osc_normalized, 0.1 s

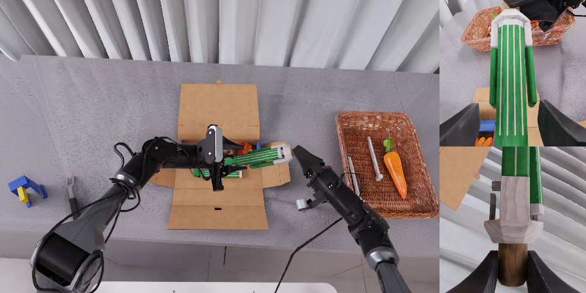R 350 -198 202, 83 56 -2, -23 36 91, 22. L 345 -59 177, 19 -89 -41, -97 -11 -22, 46. Camera -3 -10 854, 49 0 -87, 1 -100 0

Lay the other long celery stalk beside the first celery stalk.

[0.000, 0.000, 0.000, 0.000, 0.000, 0.000, 1.00, -0.005, 0.005, -0.014, 0.004, 0.004, -0.019, 0.09]
